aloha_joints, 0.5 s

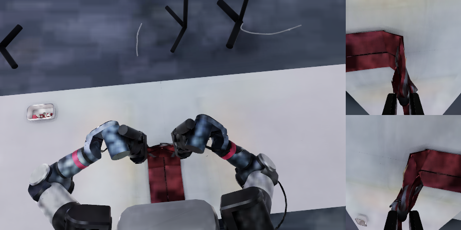R joints -47 -32 26 -124 -48 102 54, 303 -52 213, 12 32 -94, -98 -12 -16, 11. L joints -54 50 -37 -125 62 89 -67, 299 78 213, 8 -31 -95, 99 -5 10, 12. Camera 1 -30 1305, 37 -2 -93, -10 -100 -2
[-0.943, 0.876, -0.638, -2.180, 1.079, 1.551, -1.162, 0.26, -0.814, -0.562, 0.451, -2.172, -0.844, 1.787, 0.948, 0.24]

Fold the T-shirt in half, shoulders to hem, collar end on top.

[-0.686, 0.858, -0.763, -2.489, 0.896, 1.598, -1.533, 0.17, -0.555, -0.604, 0.647, -2.480, -0.729, 1.809, 1.334, 0.16]
